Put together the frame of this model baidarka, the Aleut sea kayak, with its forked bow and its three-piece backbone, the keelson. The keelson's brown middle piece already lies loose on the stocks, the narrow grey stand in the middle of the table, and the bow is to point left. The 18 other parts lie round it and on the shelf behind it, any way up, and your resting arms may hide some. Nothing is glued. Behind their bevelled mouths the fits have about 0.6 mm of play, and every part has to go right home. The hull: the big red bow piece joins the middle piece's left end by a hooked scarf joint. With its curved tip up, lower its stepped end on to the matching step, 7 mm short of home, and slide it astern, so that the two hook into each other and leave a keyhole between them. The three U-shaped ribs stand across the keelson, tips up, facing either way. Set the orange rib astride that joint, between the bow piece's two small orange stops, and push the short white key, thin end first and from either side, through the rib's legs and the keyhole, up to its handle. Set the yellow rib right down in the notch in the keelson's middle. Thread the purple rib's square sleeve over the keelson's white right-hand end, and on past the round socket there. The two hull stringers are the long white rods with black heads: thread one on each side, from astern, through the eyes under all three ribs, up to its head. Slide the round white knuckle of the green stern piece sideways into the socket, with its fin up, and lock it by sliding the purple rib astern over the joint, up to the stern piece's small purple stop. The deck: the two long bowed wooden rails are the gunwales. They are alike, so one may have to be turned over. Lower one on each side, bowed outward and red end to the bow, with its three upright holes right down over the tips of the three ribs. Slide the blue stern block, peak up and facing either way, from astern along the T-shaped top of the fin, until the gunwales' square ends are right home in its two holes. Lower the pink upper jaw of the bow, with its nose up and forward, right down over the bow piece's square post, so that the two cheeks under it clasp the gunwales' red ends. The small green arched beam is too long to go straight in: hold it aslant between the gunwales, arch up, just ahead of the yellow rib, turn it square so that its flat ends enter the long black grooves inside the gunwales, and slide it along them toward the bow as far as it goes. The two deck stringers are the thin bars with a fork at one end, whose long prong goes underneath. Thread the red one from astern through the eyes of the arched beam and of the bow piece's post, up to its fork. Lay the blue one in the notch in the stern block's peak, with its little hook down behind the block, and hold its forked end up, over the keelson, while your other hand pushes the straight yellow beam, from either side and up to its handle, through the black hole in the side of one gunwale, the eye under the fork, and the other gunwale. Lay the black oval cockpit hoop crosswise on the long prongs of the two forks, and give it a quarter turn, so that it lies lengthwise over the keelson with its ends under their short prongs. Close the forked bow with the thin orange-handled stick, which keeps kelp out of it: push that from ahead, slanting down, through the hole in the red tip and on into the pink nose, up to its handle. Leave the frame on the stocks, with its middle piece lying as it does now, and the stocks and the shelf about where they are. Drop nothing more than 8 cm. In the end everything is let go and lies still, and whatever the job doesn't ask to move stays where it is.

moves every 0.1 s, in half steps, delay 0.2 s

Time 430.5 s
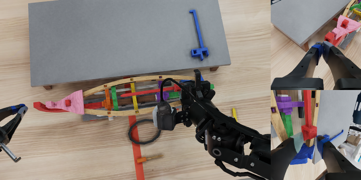C575 R528677301476570567487429569023e585620242 L440673287565530570573502432000e426620217

L502514502498498498500
L501514504
L502508502
L500504502
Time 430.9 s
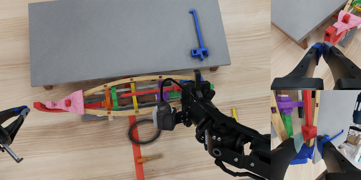C575 R528677301476570567487429569023e585620242 L440677287565530570574501432000e428621220

hold
hold
L501498504
L502498502
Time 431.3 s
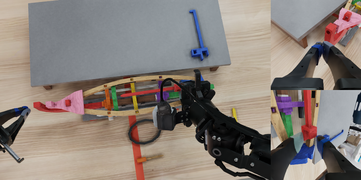C575 R528677301476570567487429569023e585620242 L440678287564530570574500433000e428622221

hold
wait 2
R494500499 L506498501
R488500498 L512498502
R490500499500500498490 L512500500
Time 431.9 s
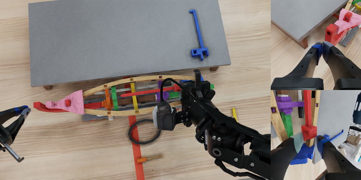C575 R528677301476570567487429569023e585620242 L440677288564530570574500432000e428622221

R500502502 L502502498
R504500503
hold
hold
